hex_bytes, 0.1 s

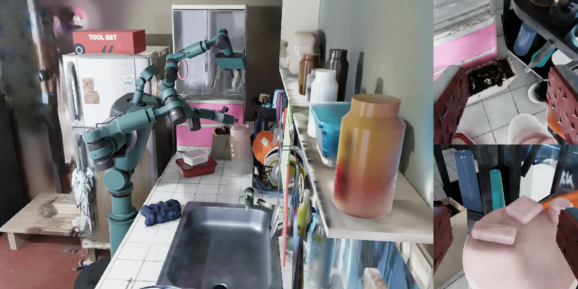R 81 564 1931, 71 31 63, 67 0 -74, 48. L 105 367 2081, 28 82 50, 90 -4 -44, 36. Camera 972, 0 34 94, 100 0 0

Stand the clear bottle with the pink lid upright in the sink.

7DC7F286C82D7F97E277580080080080080080094F
